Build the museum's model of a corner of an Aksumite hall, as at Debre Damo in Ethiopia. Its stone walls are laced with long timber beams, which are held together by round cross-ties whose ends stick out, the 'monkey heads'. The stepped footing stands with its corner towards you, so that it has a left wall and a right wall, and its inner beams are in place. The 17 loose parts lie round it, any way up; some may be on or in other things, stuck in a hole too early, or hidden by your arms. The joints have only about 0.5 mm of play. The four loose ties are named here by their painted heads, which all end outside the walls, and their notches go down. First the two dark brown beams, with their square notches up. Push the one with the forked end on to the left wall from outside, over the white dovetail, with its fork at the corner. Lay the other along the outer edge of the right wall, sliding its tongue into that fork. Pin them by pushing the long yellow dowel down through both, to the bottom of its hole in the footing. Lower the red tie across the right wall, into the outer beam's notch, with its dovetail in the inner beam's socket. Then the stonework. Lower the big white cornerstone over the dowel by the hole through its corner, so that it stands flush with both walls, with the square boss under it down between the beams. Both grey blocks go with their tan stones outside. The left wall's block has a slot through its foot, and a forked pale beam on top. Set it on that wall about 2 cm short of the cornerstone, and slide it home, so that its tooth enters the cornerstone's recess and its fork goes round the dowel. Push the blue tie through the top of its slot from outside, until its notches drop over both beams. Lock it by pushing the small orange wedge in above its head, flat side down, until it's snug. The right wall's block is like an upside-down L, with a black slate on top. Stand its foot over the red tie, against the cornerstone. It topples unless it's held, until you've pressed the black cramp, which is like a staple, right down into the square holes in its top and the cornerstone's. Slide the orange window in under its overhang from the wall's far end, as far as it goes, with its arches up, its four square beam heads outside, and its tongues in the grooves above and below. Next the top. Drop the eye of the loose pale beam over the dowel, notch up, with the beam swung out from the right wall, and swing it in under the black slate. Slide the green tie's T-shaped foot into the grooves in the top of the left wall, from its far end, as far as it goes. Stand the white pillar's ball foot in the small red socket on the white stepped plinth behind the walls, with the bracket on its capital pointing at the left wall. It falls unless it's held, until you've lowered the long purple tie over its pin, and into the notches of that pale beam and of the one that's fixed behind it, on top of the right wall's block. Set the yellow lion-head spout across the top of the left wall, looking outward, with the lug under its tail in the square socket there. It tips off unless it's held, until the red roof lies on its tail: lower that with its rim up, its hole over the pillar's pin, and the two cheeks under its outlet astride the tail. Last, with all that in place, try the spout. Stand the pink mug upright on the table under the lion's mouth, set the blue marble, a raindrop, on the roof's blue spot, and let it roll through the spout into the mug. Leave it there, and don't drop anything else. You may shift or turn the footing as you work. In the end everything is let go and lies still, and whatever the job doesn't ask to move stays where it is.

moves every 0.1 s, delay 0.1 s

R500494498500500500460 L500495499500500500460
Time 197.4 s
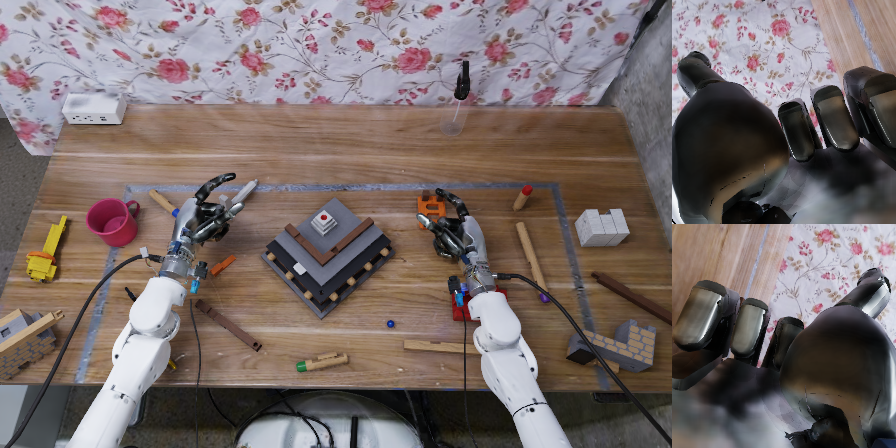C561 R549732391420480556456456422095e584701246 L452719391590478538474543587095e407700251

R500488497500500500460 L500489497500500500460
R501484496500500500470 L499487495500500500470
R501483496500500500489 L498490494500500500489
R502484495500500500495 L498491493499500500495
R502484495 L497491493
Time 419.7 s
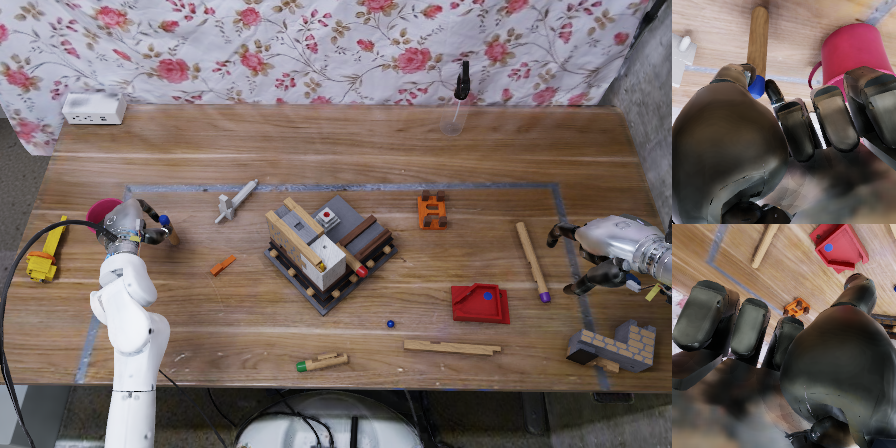C561 R596692339474597498508500400070e624655219 L409737386530587540421499562013e425707247

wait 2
L500501501
L500503500
L500504499
L500505499
L499506498
L499507498
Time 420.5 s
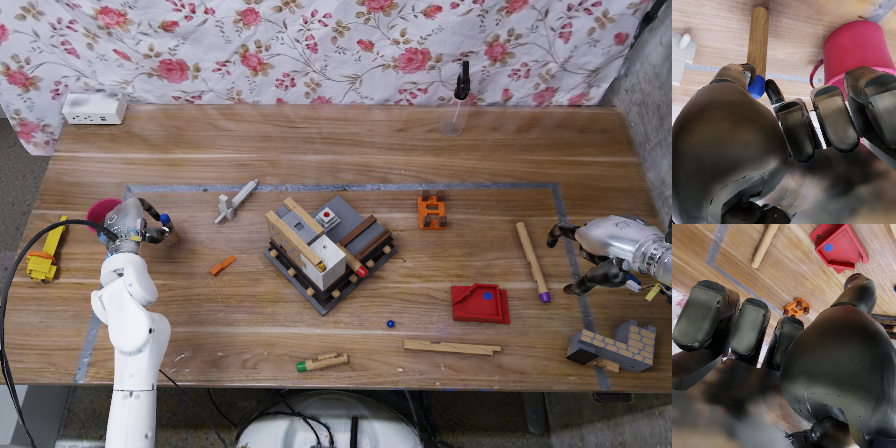C561 R596692339474597498508500400070e624655219 L410737387530587540421499562013e425707247

L499506498
L500505497
L500504497
L500504498
L499504498
L499504497
L500503498
L500503498
L500503498
L500502498
L500502499
L500502499
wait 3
L500501500500500499520
L500501500500500499520
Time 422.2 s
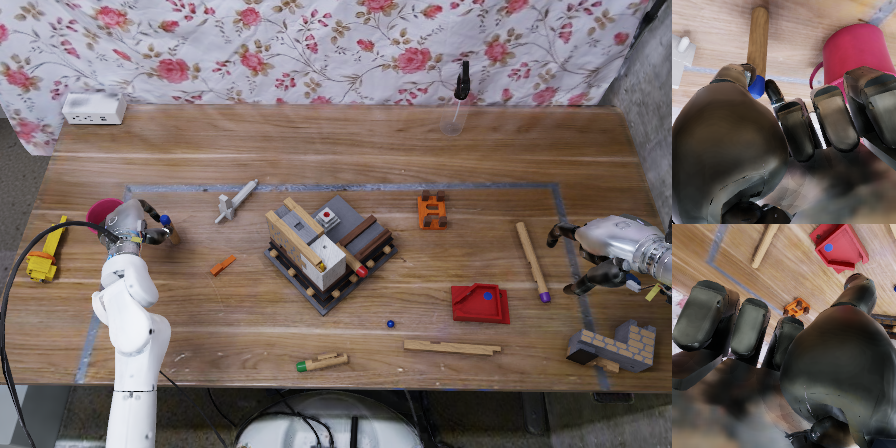C561 R596692339474597498508500400070e624655219 L409738386530586540421499562013e425707247

L500501500500500499514
hold
L499494500
L499491499
L497486497
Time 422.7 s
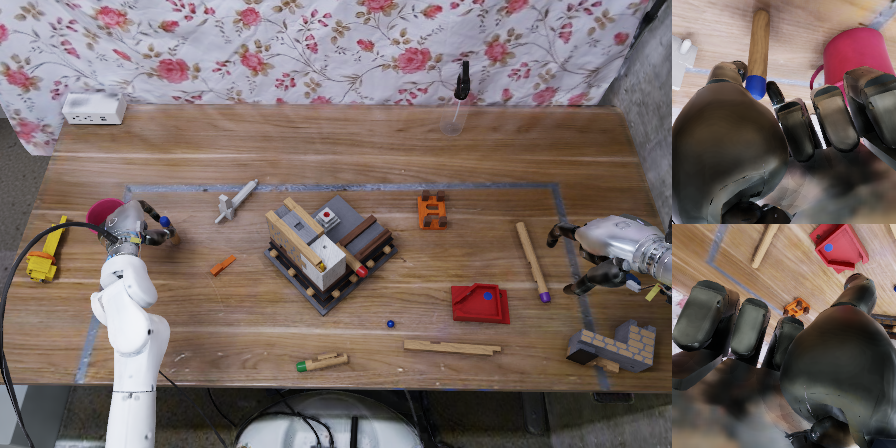C561 R596692339474597498508500400070e624655219 L410737386531586540421500562026e425707247

L495484496
L494480495
L494478495
L495485497
L496493499
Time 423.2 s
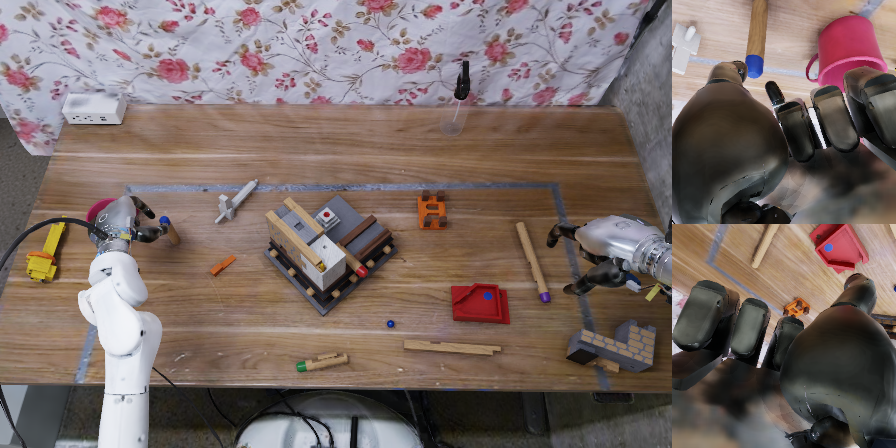C561 R596692339474597498508500400070e624655219 L408729384531586540421500562026e423707246

L498499500
L498499500
L499498500
L499498500
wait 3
L499494499499506504500
L499489498499511507500
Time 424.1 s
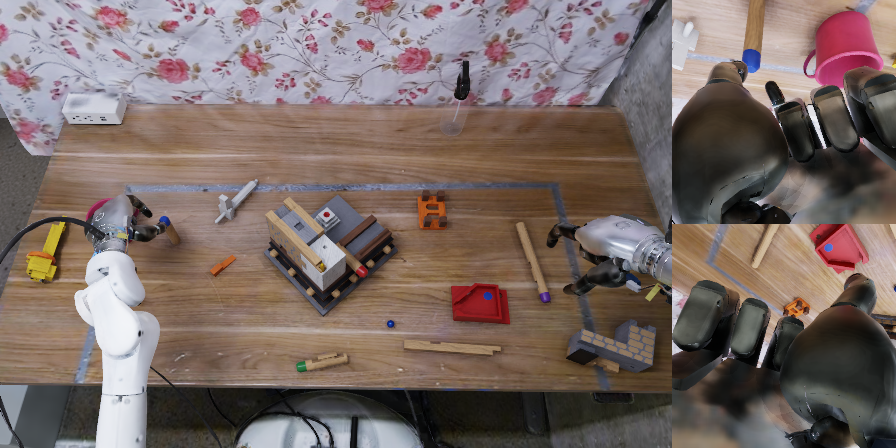C561 R596692339474597498508500400070e624655219 L408729383531587538423499564026e420706246

L496490499499514510500
L497496499499516510500
L497500500498517510500
L495501500498516511500
L496500501498516511500
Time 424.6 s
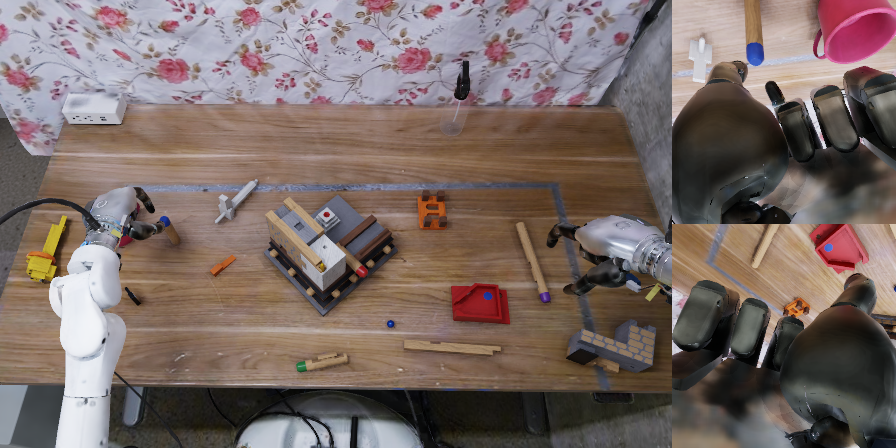C561 R596692339474597498508500400070e624655219 L409726383526592529445490583026e409702245

L497499501499516511500
L497497503499516511500
L497494505500516511500
L498492506500517511500
L498493506500517510500
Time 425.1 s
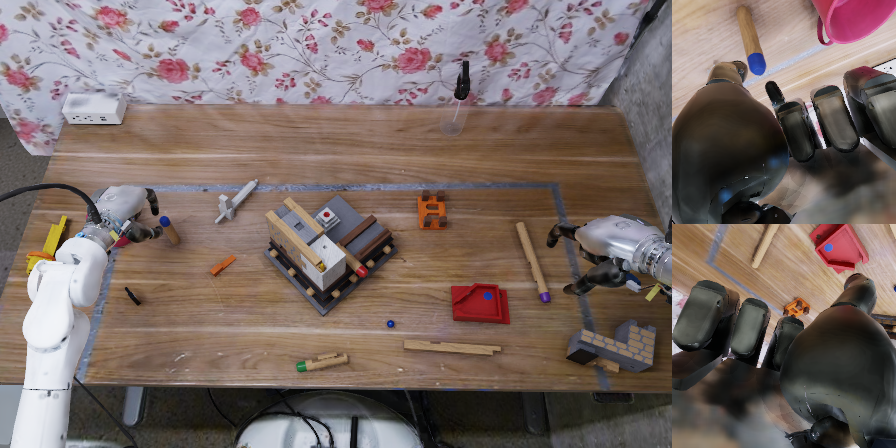C561 R596692339474597498508500400070e624655219 L410728383517597520474485595026e398695247

L497493507500516510500
L497492507499516511500
L499491507499517511500
L499490508500517510500
L498490509501516510500
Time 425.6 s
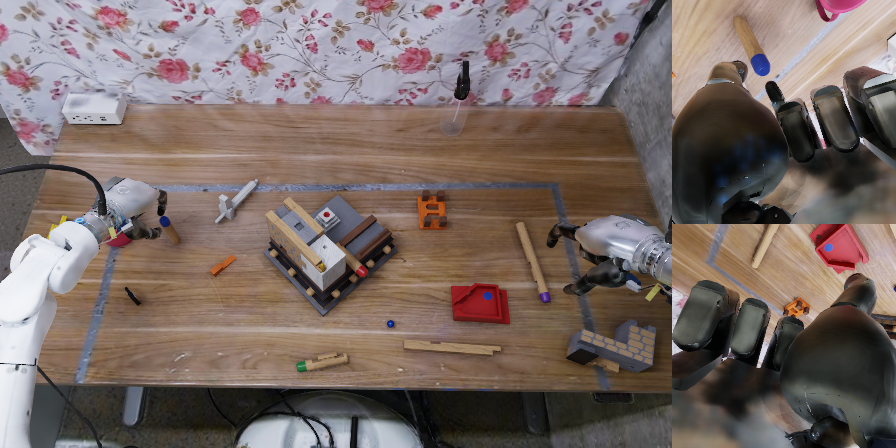C561 R596692339474597498508500400070e624655219 L411729383505599514506486599026e390685255

L498490508500516510500
L499489508500516510500
L498488509501516510500
L499488510501517510500
L499489509500517510500
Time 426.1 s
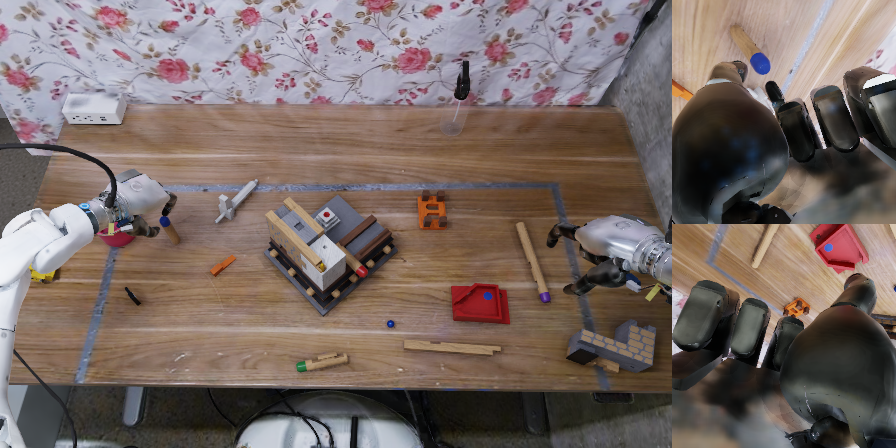C561 R596692339474597498508500400070e624655219 L411730383492599512537491593026e388675265

L500488510500516509500
L500487511501516509500
L500490511501512507500
L501492510501507504500
L502496509501505502500
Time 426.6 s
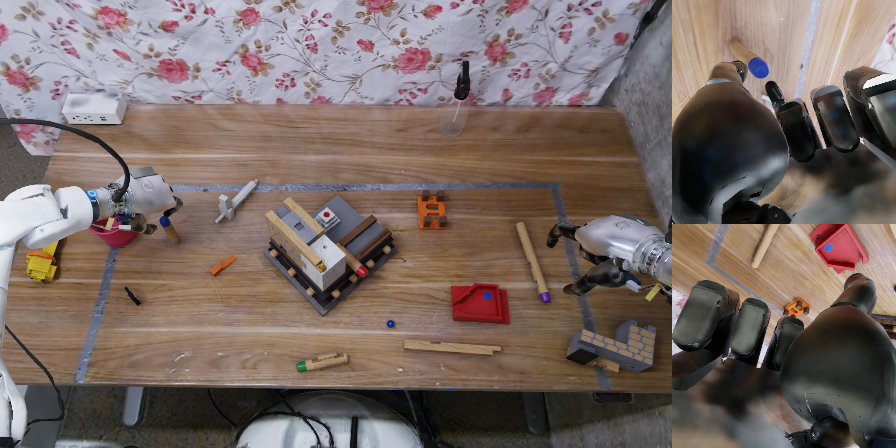C561 R596692339474597498508500400070e624655219 L410730385481597514558499582026e389666276

L503499507501506502500
L502498506501505502500e500487509
L503495506e499490505
L497493505
L497493505
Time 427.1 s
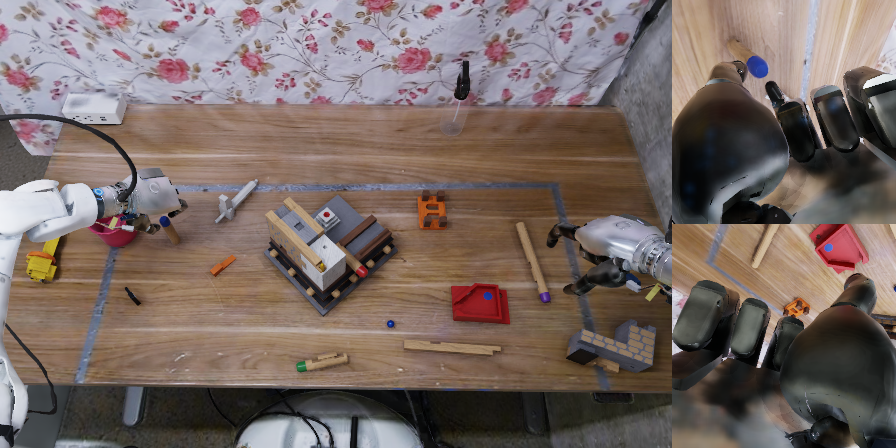C561 R596692339474597498508500400070e624655219 L411732386480597515563501578026e390663279

L499494504
L500494503
L500494504
L500495503
L500497502
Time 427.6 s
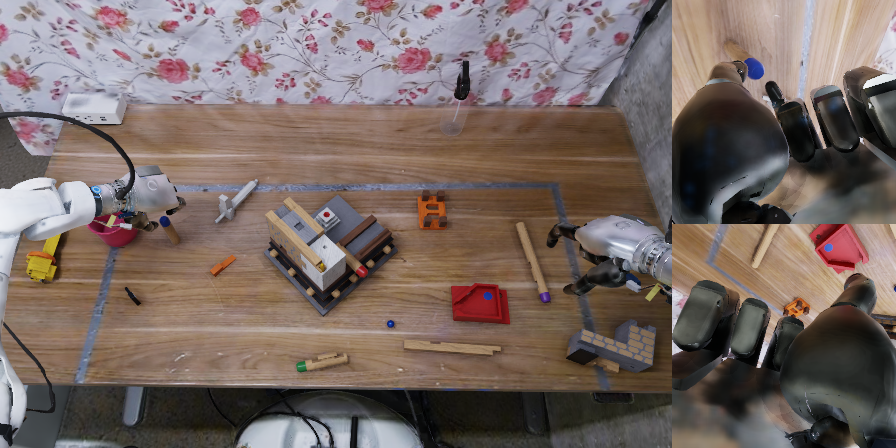C561 R596692339474597498508500400070e624655219 L411731387480597516562500578026e390663279

hold
hold
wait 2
L500506500
L500511501
L500513501
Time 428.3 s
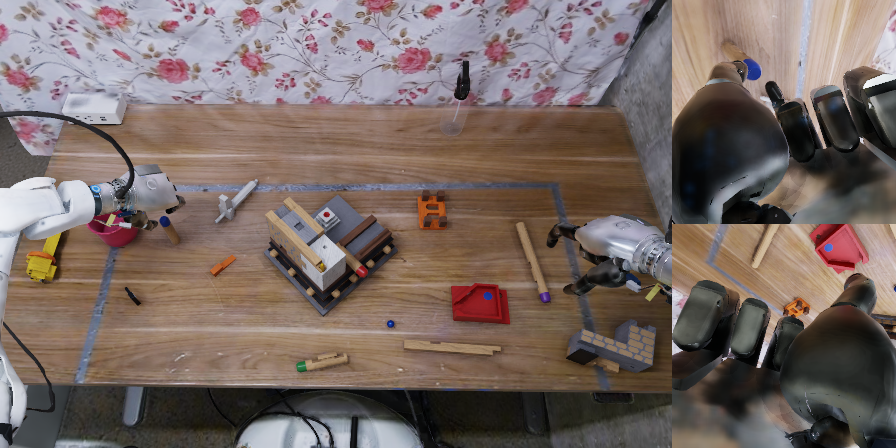C561 R596692339474597498508500400070e624655219 L410732387479596516563500578026e390662279

L501508501
L501506501
L500506502
L500508501
L500508501
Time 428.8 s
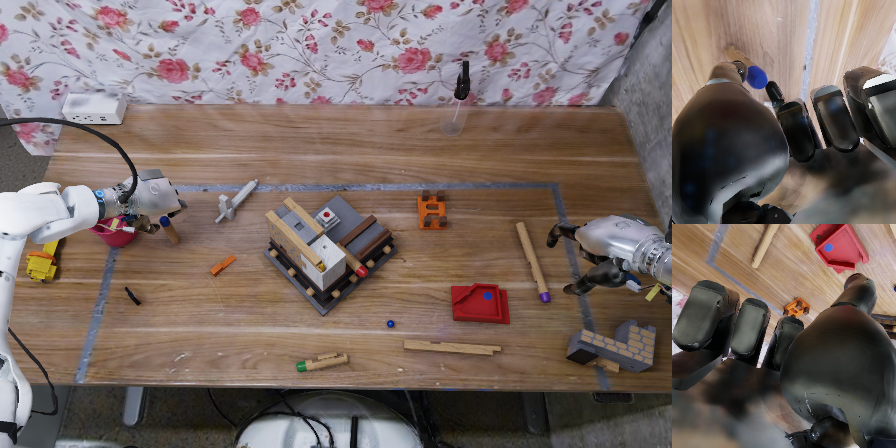C561 R596692339474597498508500400070e624655219 L410736387479597516563500578026e391663280

L500507501
L500505501
L501502501
hold
hold
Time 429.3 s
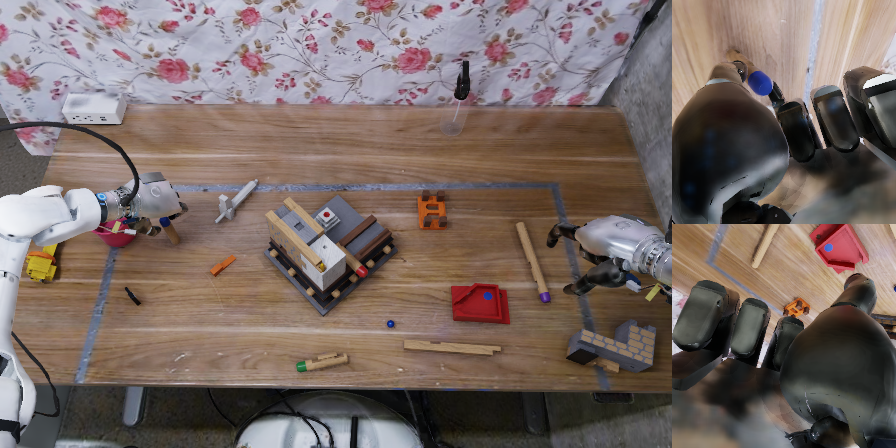C561 R596692339474597498508500400070e624655219 L410738387480597516563500578026e392664281

hold
L501499500500500500472
L500499500500500500472
L501499500500500500486
L500500500500500500486
L500500500500500500486
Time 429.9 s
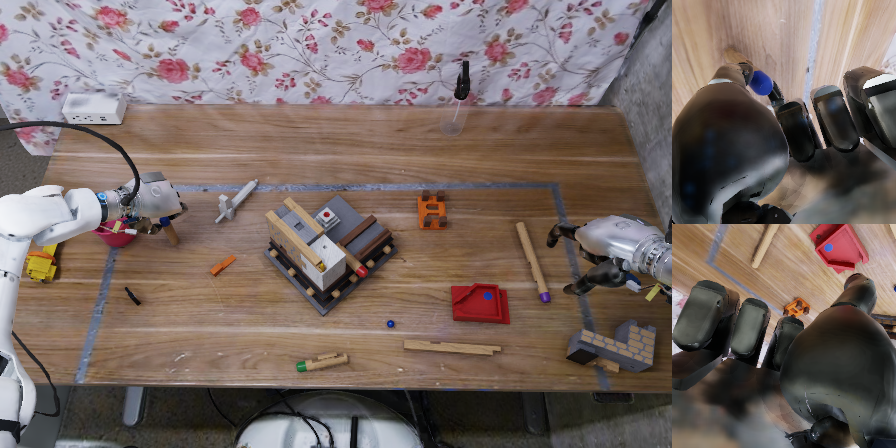C561 R596692339474597498508500400070e624655219 L410738388480597516563500578017e391663281

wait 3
L500490500
L500480500
L500473502
L497472502
L498482501
L498491501
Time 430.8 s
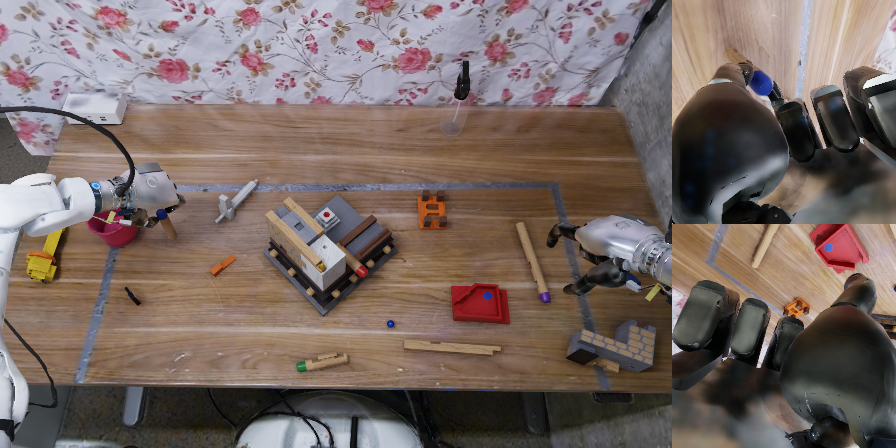C561 R596692339474597498508500400070e624655219 L411728388480597516562500578017e390661280

L498498500
hold
hold
hold
hold
hold
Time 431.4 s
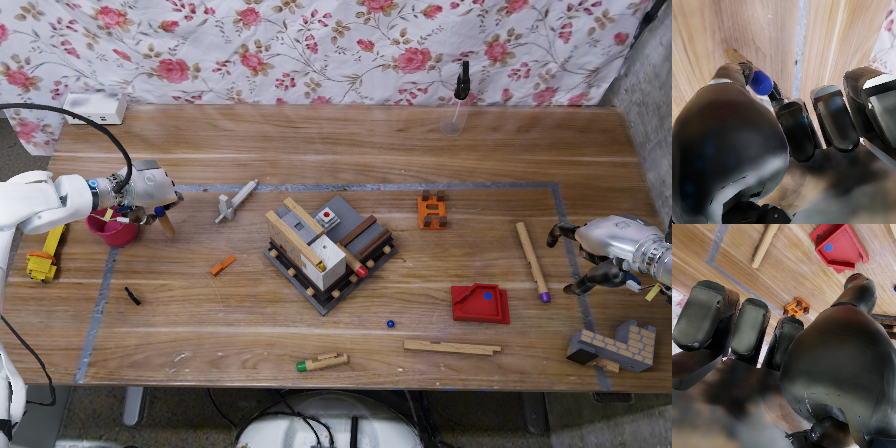C561 R596692339474597498508500400070e624655219 L410728388480597516562500578017e389661279

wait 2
L506492496502501495490
L512483492505501489490
L511488488505501485490
L506503484504501484490
L506508484503500482490
L507508484502499481490
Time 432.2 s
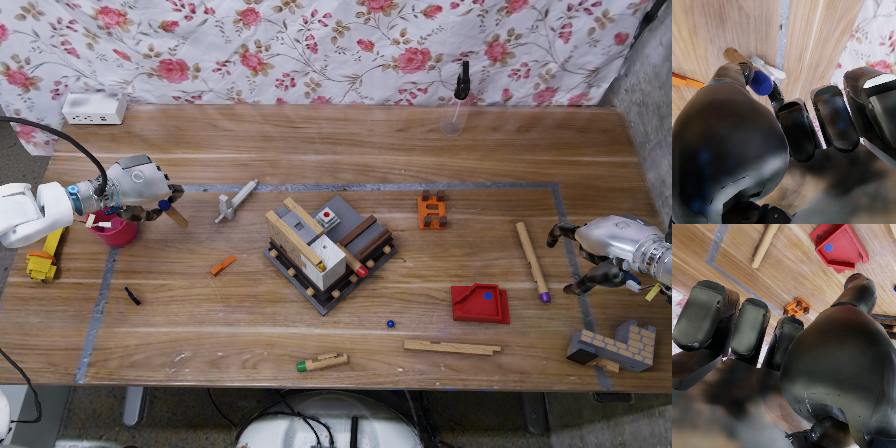C561 R596692339474597498508500400070e624655219 L417718385506596527561475575017e386663274

L507509484502498481490
L508510485501498481490e497510486
L508512484500497481490e498511488
L507513485499497482490
L508513485499496482490
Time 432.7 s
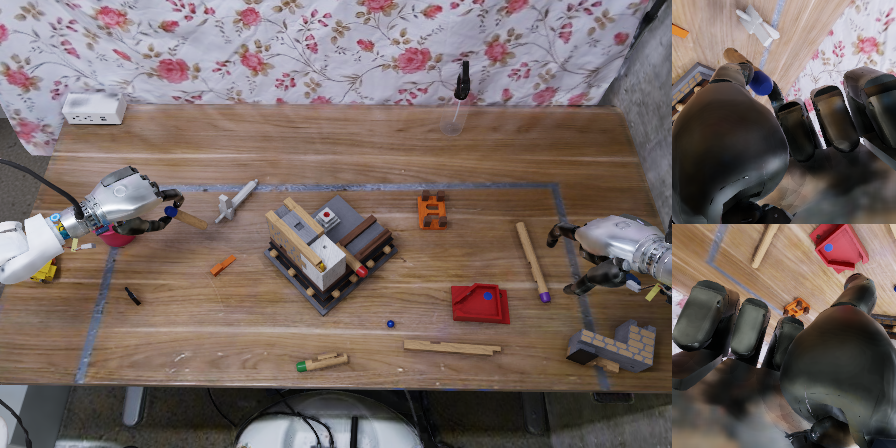C561 R596692339474597498508500400070e624655219 L421717380537587532546453575017e385668268

L510512486499496481490
L512513485498495480490
L512515485497495480490
L513515484496494481490
L513515484495494481490
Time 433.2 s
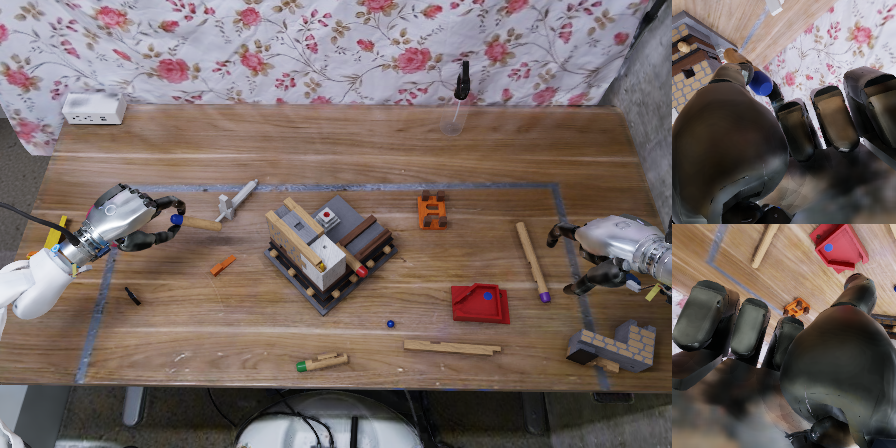C561 R596692339474597498508500400070e624655219 L426717376562570536521442578017e387676263

L513516483495494482490
L514518483494493482490
L514517483493493482490
L515519482492493482490
L514519482492492483490
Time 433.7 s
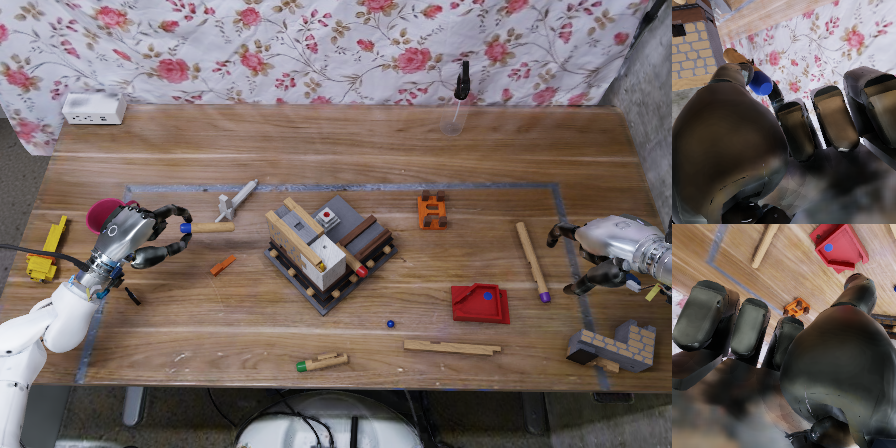C561 R596692339474597498508500400070e624655219 L431718372576551540493446584017e390686253

L515518482491492483490
L516519481490492483490e505515464
L516519481490492484490e505513464
L517520480489493485490
L516518481488493485490
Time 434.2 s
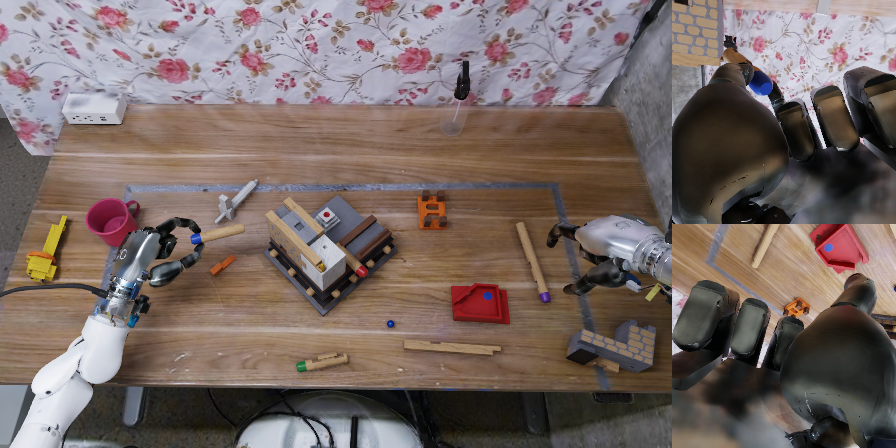C561 R596692339474597498508500400070e624655219 L436722367582534546466463587017e393694238

L515517482488492485490
L515516482487492485490
L516516482486492486490
L516516482486492487490
L515516482486492487490
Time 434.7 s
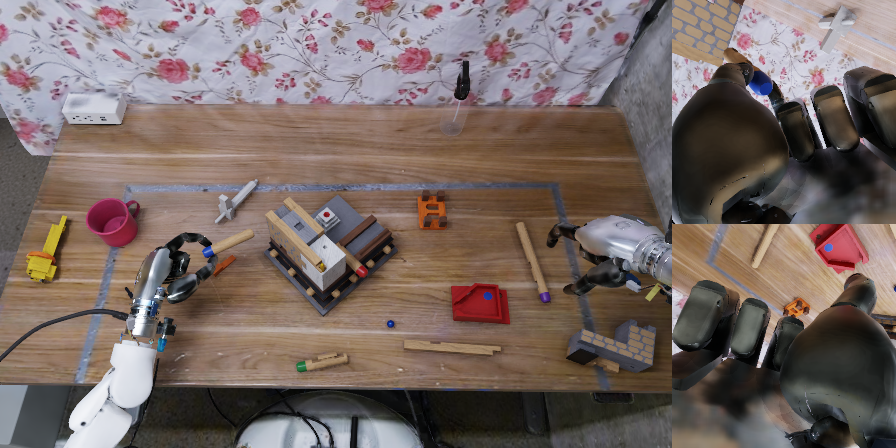C561 R596692339474597498508500400070e624655219 L441726363581525552448492585017e397698224

L515516483485492487490
L515515483485492487490
L515514484485492488490
L515515485484493488490
L515514486484493489490
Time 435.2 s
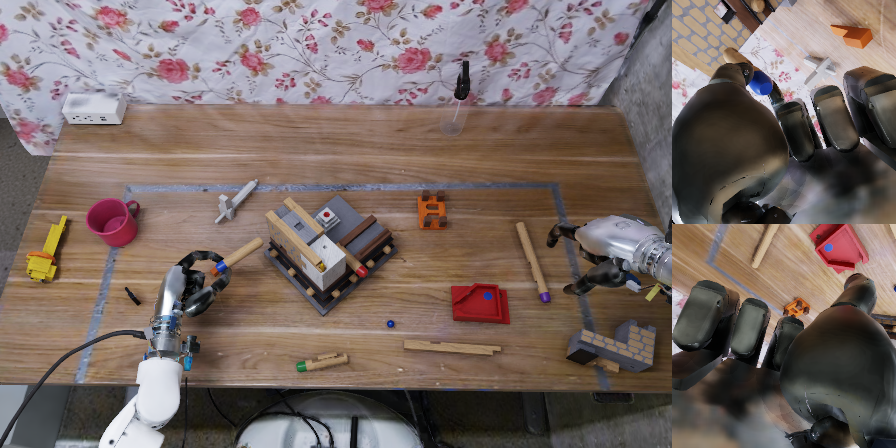C561 R596692339474597498508500400070e624655219 L447732358578523558438524574017e402700214

L515515489487495492490
L514514491491497494490
L512514493493498495490
L510511495495498496490
L507508496496499498490
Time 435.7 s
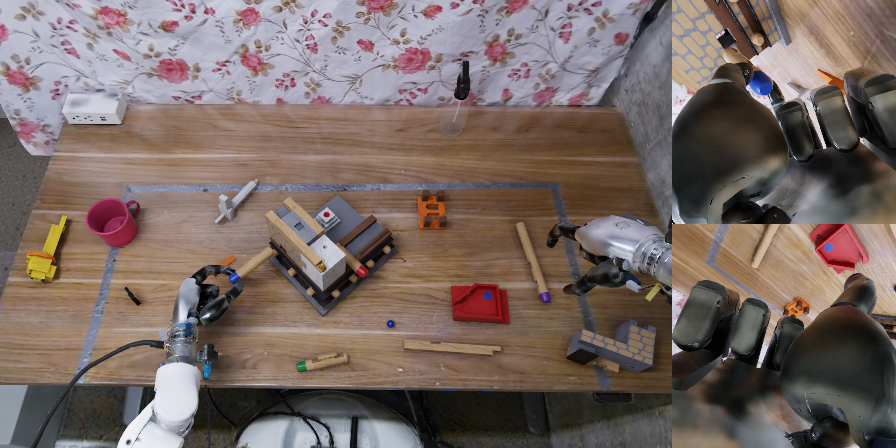C561 R596692339474597498508500400070e624655219 L452738354577525559437541565017e407702211

L507504500
L507501503
L507499505
L505500504
L504500504
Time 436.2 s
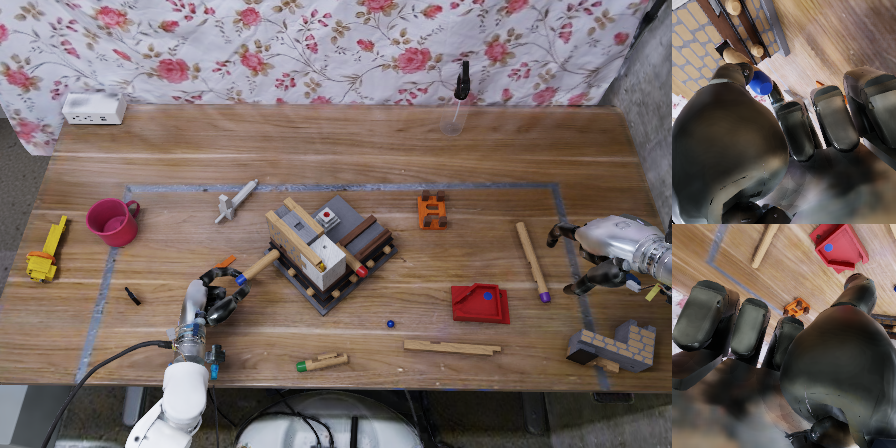C561 R596692339474597498508500400070e624655219 L455739355577526558437543565017e409703212

L504501504
L503501502
L502500501
hold
hold
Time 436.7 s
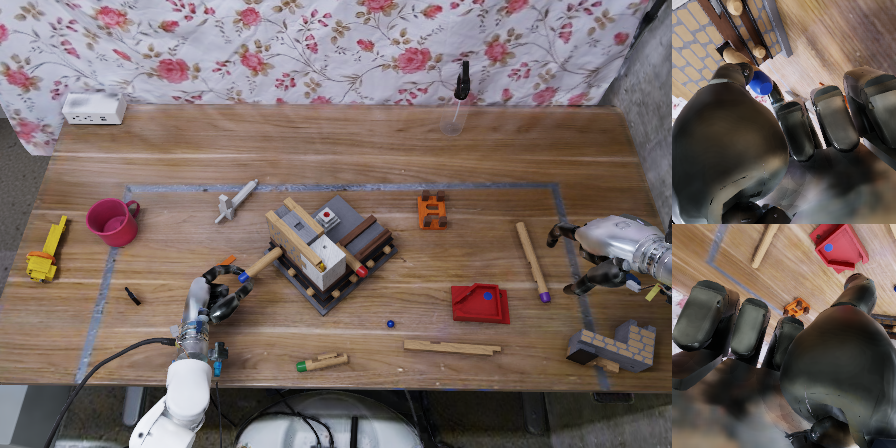C561 R596692339474597498508500400070e624655219 L456740356577526558437543565017e409704213

L503501500
L506501500500501499490
L505501500
L502500500
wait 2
L502500501
L503500502
L504500503
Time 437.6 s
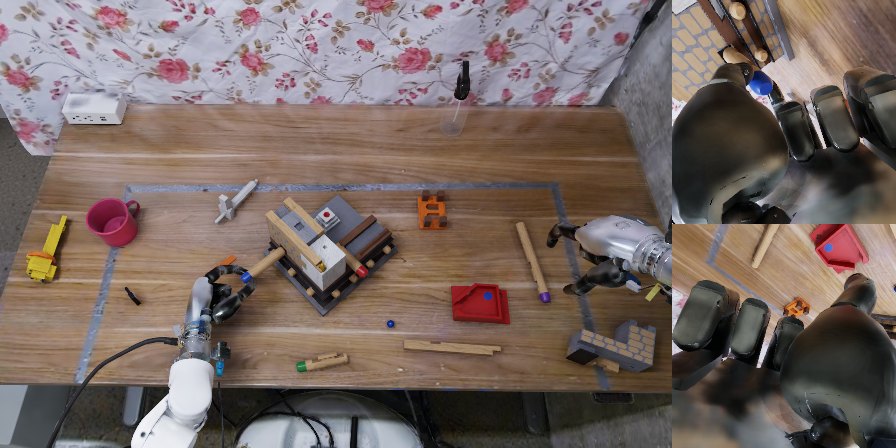C561 R596692339474597498508500400070e624655219 L458740356578525558438543565017e410704214

L504500504
L503500504
L503500503
L503500501
hold
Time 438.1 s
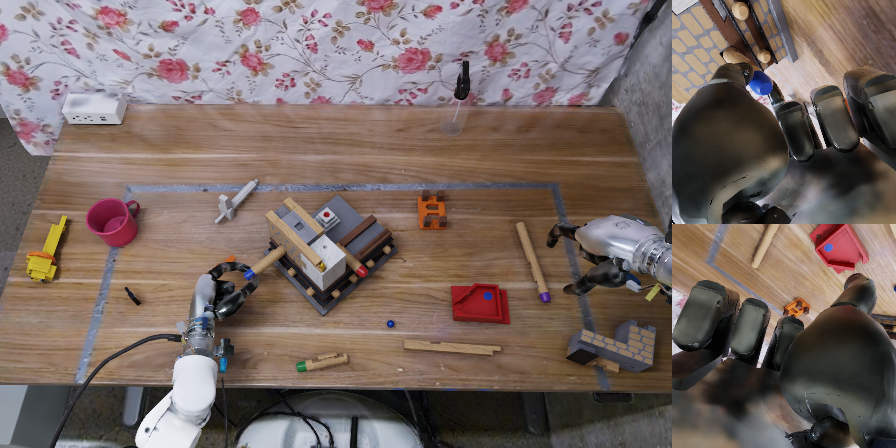C561 R596692339474597498508500400070e624655219 L459740358578525558438543565017e411705216

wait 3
L503500502
L505500504
L506500505
L506500506
L506500506
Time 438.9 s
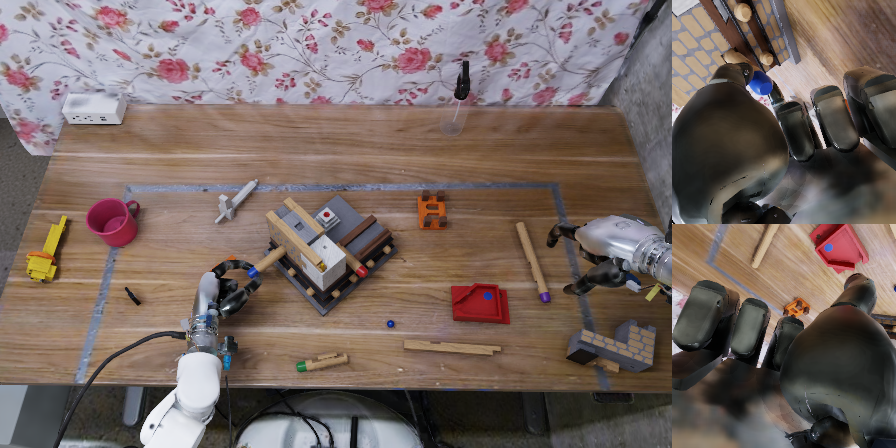C561 R596692339474597498508500400070e624655219 L461740359578525558438543565017e412706217

L506499506
L506499506
L506499506
L506500506
L506500506
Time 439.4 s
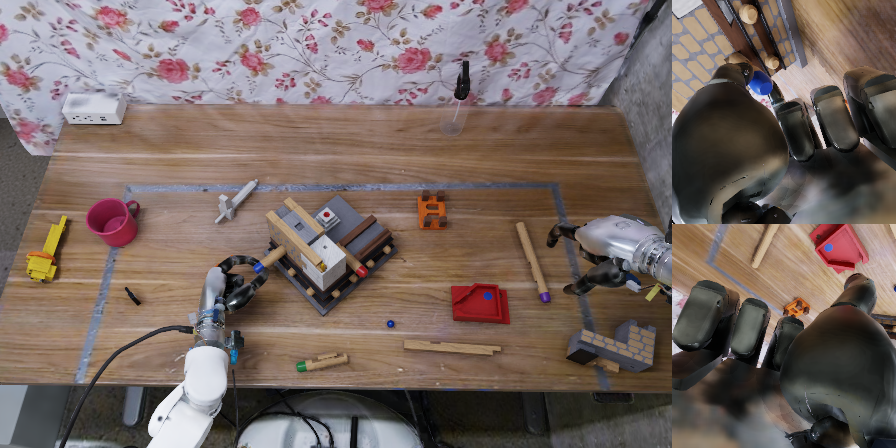C561 R596692339474597498508500400070e624655219 L464740362578525558438543565017e414707220

L505500506
L505499506
L503499503
L501500501
L500500500
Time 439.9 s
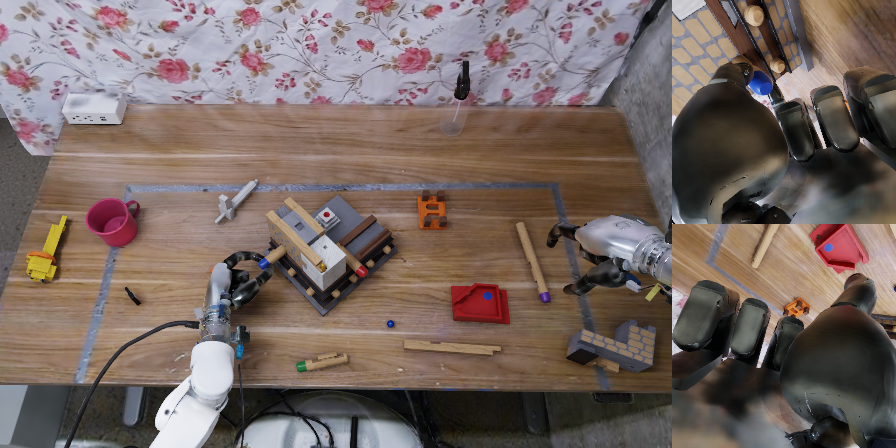C561 R596692339474597498508500400070e624655219 L466740364578525558438543565017e415707222

hold
L501500502501499501490
L503500503
L504500503
L503500503
L503500503
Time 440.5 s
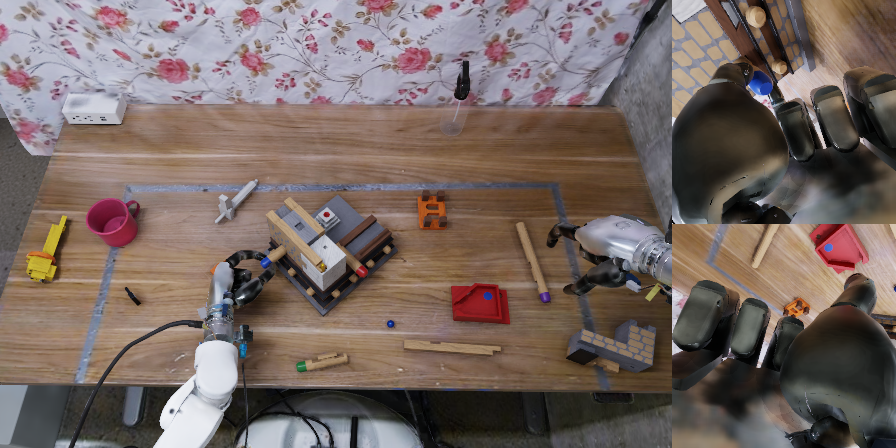C561 R596692339474597498508500400070e624655219 L467740365577525559437542565017e416708223

L503500504
L502500503
hold
hold
hold
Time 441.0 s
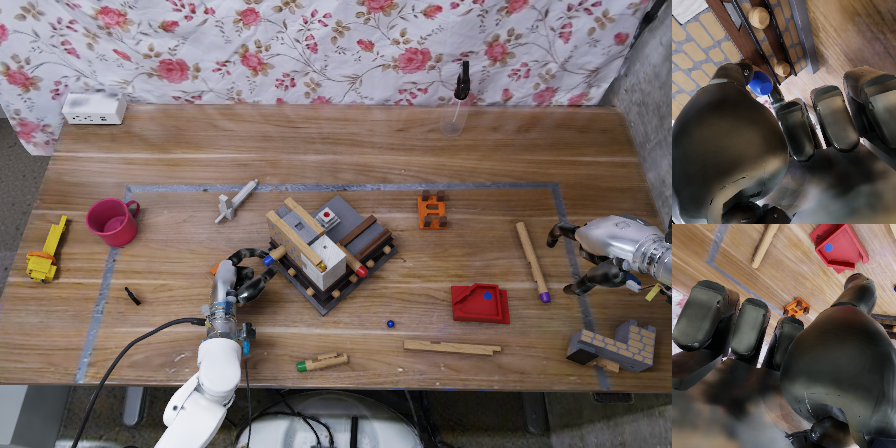C561 R596692339474597498508500400070e624655219 L468740366577525559437542565017e417708224

L501500501499499501490
L503500503
L504500504
L504500504
L504500504500501501490
L504500505
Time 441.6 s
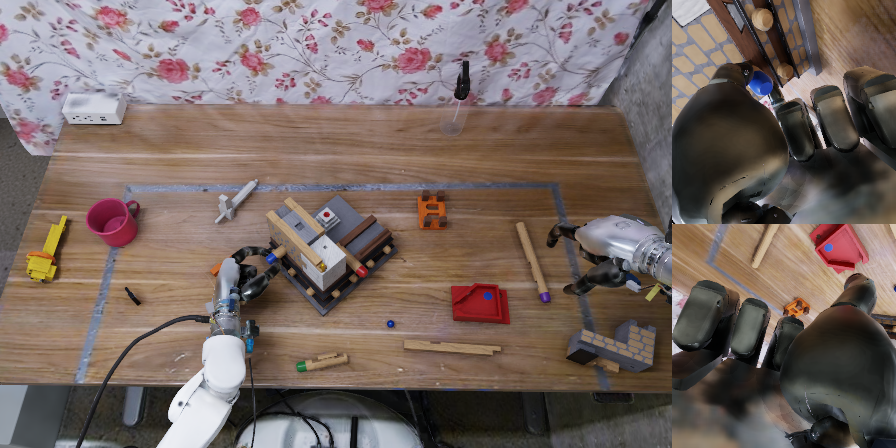C561 R596692339474597498508500400070e624655219 L470740367576526559436542564017e418708226

L502500503
hold
hold
hold
L500500500500500500514
L500500500500500500513
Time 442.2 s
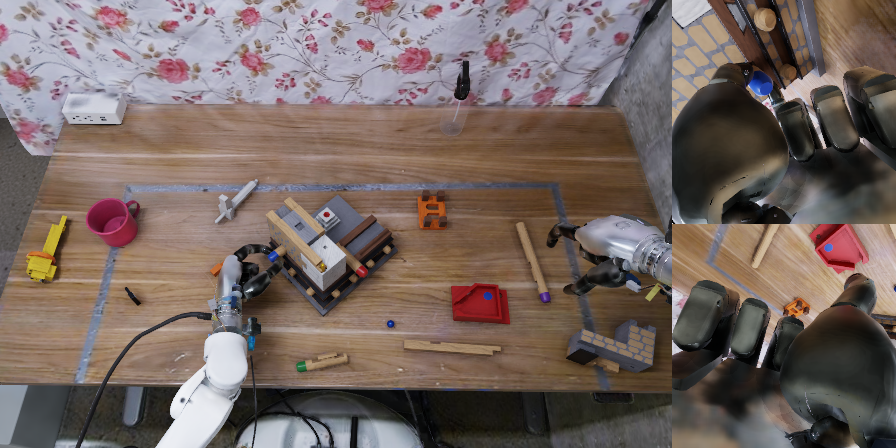C561 R596692339474597498508500400070e624655219 L470740368577527558436542565017e418708227

L500500500500500500510
hold
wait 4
L497500497
L495500495
L494501495
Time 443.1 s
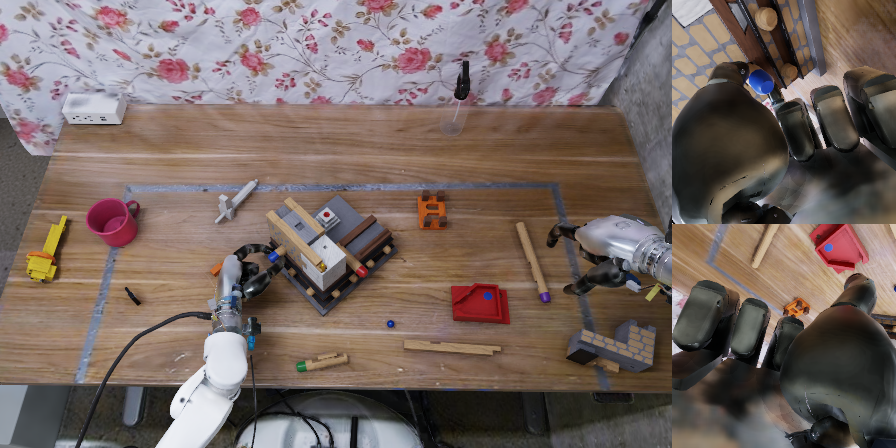C561 R596692339474597498508500400070e624655219 L470738368577526559436541565023e418708226

L494505492
L494506490
L493506490
L493506489
L495506491
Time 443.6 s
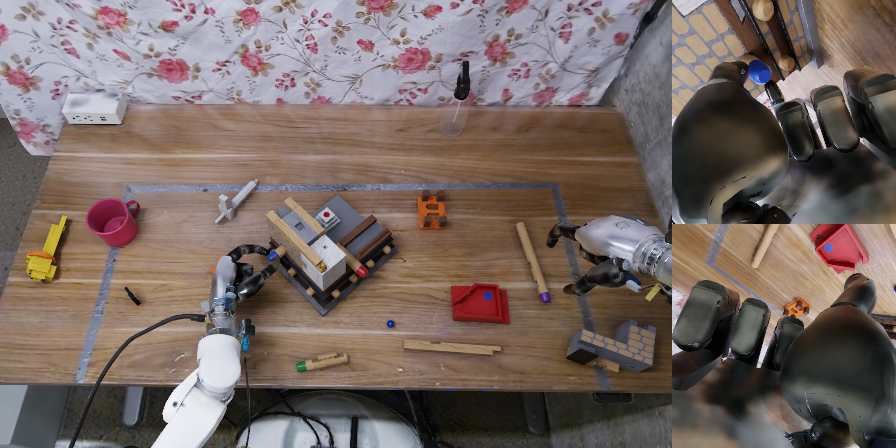C561 R596692339474597498508500400070e624655219 L467738366577526559436541565023e417708225

L498506493
L499506495
L499505496
L499505496
L499504496
